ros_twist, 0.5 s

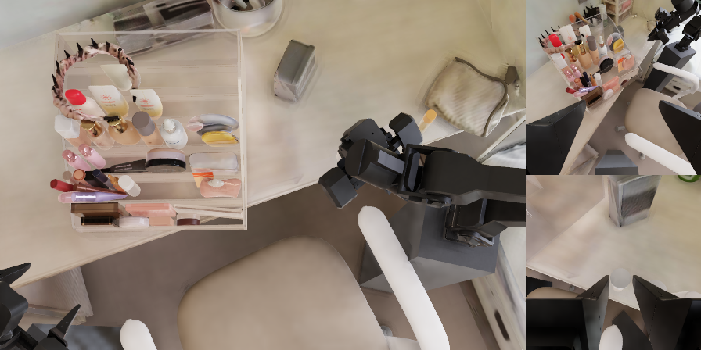R 187 -241 89, 61 20 -77, 33 -94 1, 28. L 94 258 292, 42 -65 -63, -84 -54 0, 86. Camera -53 5 1179, 22 -8 -97, -34 -94 0

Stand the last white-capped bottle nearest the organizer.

right_twist: {linear: {x: 0.000, y: 0.001, z: 0.024}, angular: {x: 0.00, y: 0.00, z: 0.00}}
right_gripper: {position: 0.031}
left_twist: {linear: {x: 0.000, y: 0.000, z: 0.000}, angular: {x: 0.00, y: 0.00, z: 0.00}}
left_gripper: {position: 0.086}
